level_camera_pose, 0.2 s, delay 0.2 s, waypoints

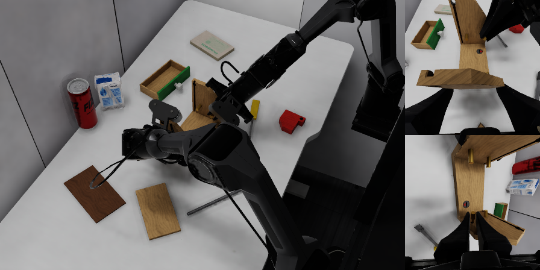R 26 946 860, -53 83 15, -73 -54 43, 8. L -70 955 765, 33 74 58, 87 0 -50, 88. Camera 1023, 0 77 64, 100 0 0
R507736465447583515427446543008 L482739441533574558587500450088

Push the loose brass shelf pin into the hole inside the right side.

R508736466448584516427446542001 L482739441533575558586500450081
